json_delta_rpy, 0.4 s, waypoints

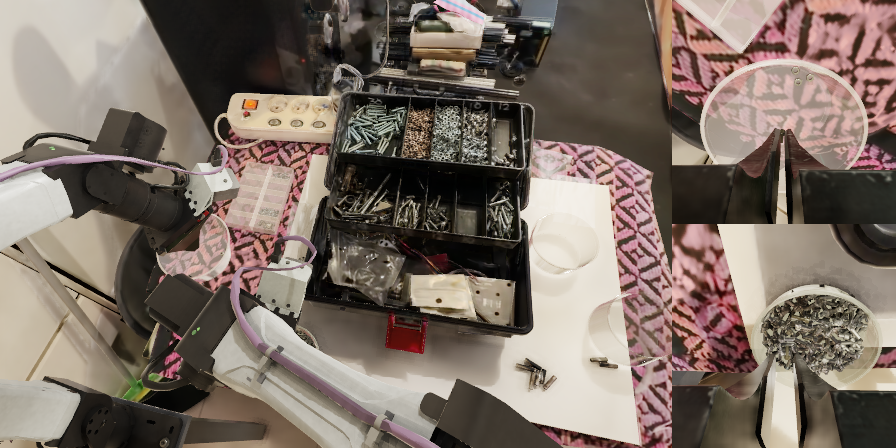R 140 94 51, 25 7 -96, -10 -99 -10, 15. L 289 266 75, 22 -25 -94, -75 -66 0, 4. Camera 80 -86 646, 43 19 -88, 21 -97 -11

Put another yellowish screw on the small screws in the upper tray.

{"right": {"position": {"x": -0.7, "y": -1.2, "z": -11.1}, "rotation": {"roll": -1.3, "pitch": 0.4, "yaw": 0.0}, "grip": 0.18}, "left": {"position": {"x": -1.4, "y": -1.7, "z": -30.5}, "rotation": {"roll": 0.3, "pitch": 0.9, "yaw": 0.1}, "grip": 0.00}}
